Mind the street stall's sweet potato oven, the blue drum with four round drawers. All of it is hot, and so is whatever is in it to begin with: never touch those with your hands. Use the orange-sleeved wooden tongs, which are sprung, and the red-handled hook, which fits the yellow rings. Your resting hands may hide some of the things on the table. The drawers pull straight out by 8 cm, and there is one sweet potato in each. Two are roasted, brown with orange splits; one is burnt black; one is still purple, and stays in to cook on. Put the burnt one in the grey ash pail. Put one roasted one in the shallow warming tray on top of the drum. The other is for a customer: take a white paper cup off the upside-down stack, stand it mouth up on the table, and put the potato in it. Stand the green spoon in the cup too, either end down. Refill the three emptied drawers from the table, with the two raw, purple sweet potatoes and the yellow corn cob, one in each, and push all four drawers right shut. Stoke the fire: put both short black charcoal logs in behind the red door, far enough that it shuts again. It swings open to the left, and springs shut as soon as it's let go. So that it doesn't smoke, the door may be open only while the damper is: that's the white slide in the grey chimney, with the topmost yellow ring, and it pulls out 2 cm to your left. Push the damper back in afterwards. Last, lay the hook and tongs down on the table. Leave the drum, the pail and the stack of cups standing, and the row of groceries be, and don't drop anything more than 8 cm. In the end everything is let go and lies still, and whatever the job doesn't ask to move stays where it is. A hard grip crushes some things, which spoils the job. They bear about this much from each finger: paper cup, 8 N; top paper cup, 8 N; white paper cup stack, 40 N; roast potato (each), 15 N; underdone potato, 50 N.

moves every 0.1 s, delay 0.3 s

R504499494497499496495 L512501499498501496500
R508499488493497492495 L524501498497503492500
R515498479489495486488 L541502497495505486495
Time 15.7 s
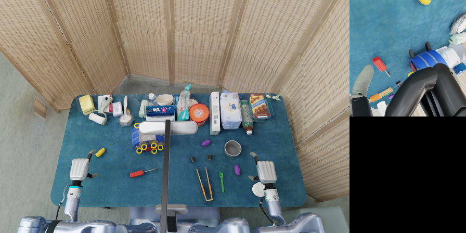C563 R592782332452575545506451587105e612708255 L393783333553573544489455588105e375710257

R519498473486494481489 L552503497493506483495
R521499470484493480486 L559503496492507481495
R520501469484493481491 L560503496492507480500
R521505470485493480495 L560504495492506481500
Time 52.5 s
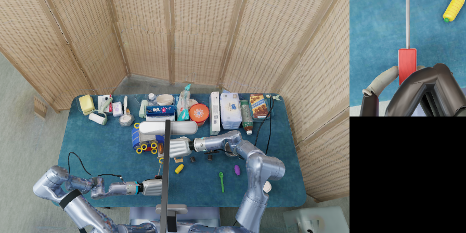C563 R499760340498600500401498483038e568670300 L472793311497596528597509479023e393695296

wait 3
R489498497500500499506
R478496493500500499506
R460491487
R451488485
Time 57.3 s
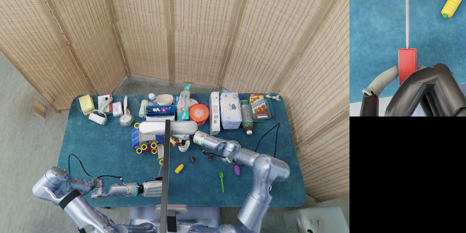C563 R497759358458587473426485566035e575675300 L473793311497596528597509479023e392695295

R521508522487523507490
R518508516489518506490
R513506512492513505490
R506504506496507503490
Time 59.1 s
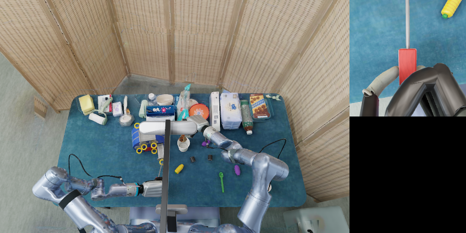C563 R508765370434571477463496593035e575679302 L473793311497596528597509479023e392695295

R501534500
R501525500
R502520499
R502510500500500500517
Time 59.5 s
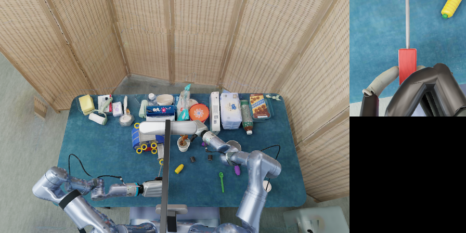C563 R508781370434571476462496593035e574690307 L473793311497596528597509479023e392695295

R501504500500500500517
R502501501500500499511
hold
hold
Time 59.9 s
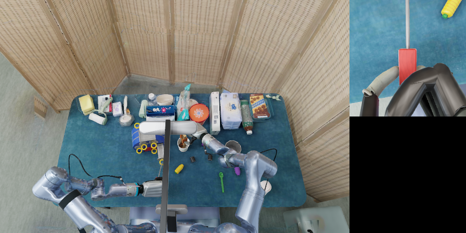C563 R508786369434571476462496593039e574695308 L473793311497596528597509479023e392695295

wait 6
R500488500
R500477500
R499464501
R498458501
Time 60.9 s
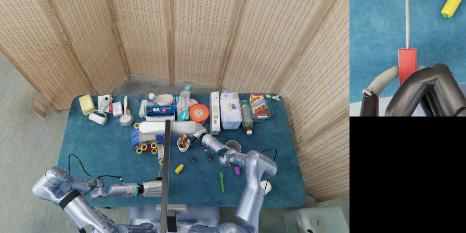C563 R508785369434571476462497593040e574693307 L473793311497596528597509479023e392695295

R502462502502499498500
R506471501504498494500
R514493501506497487500
R521510503508496481500
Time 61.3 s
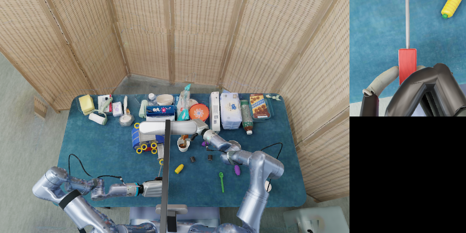C563 R509770370435572476462496593040e574683305 L473793311497596528597509479023e392695295

R524523502509496479500
R523527504510496480500
R522533502509496480500
R522535501508497480500
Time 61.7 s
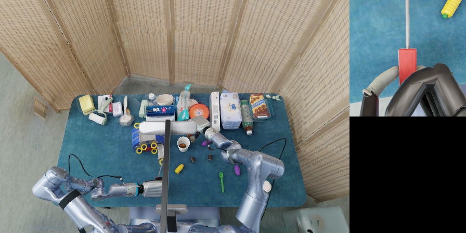C563 R516771371453587482456496590040e569676303 L473793311497596528597509479023e392695295

R517528501506498484500
R513521500505498489500
R506510500503499495500
R501505498
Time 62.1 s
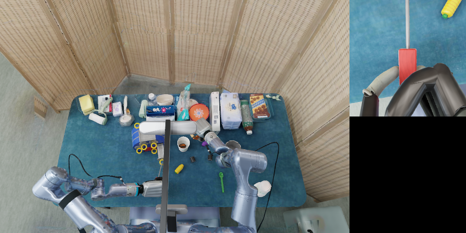C563 R526784373484599493450498587040e558679308 L473793311497596528597509479023e392695295

hold
R499502499
R499502499
R499501499
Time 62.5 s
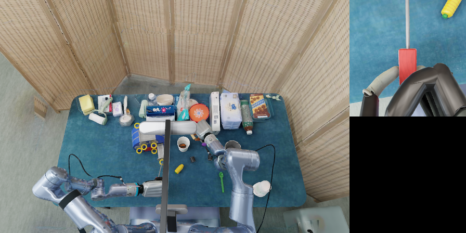C563 R528786373489599496449498586040e555681310 L473793311497596528597509479023e392695295

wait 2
R500507492499501499500
R500513485
R500520485499502500500
R501522491
R502520495
R501515499
